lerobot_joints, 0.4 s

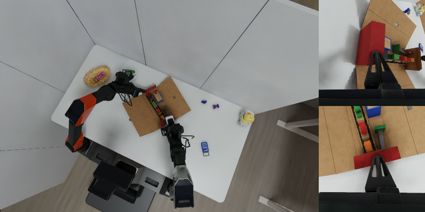R joints 27 99 -53 -3 8 -9, 352 -130 82, 55 45 -70, 63 -78 0, 0. L joints -18 125 -87 3 -32 -17, 469 84 79, 41 -72 -56, -42 -70 58, 0. Camera 224 -130 1103, 19 8 -98, 41 -91 0
{"right_j1.pos": 27.5, "right_j2.pos": 99.4, "right_j3.pos": -52.9, "right_j4.pos": -3.4, "right_j5.pos": 8.1, "right_j6.pos": -8.9, "right_grip.pos": 0, "left_j1.pos": -18.0, "left_j2.pos": 124.5, "left_j3.pos": -86.5, "left_j4.pos": 3.3, "left_j5.pos": -32.4, "left_j6.pos": -16.7, "left_grip.pos": 0}

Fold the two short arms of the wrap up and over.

{"right_j1.pos": 28.1, "right_j2.pos": 100.9, "right_j3.pos": -51.9, "right_j4.pos": -5.6, "right_j5.pos": 7.7, "right_j6.pos": -8.7, "right_grip.pos": 0, "left_j1.pos": -19.1, "left_j2.pos": 124.9, "left_j3.pos": -84.3, "left_j4.pos": 1.1, "left_j5.pos": -32.0, "left_j6.pos": -17.3, "left_grip.pos": 0}
